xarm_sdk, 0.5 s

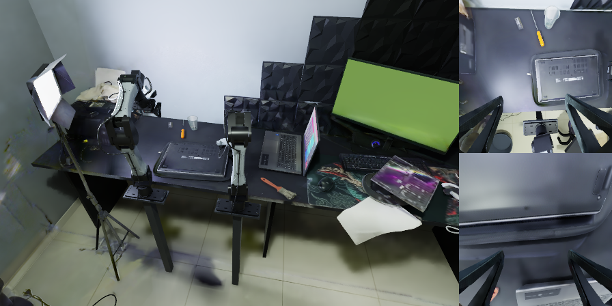R 325 -165 52, 10 2 -100, 100 1 10, 98. L 272 271 297, 43 -3 -90, 0 -100 3, 98. Camera -744 -327 959, 76 14 -64, 18 -98 0
right.set_servo_cartesian([324.5, -165.2, 51.7, 174.4, -1.1, 90.7])
right.set_gripper_position(845)
left.set_servo_cartesian([272.5, 270.6, 297.5, 178.1, -25.4, 0.8])
left.set_gripper_position(850)

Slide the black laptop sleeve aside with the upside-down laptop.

right.set_servo_cartesian([303.6, -172.0, 41.5, 178.7, 0.0, 91.2])
right.set_gripper_position(850)
left.set_servo_cartesian([272.4, 270.6, 297.6, 178.1, -25.4, 0.8])
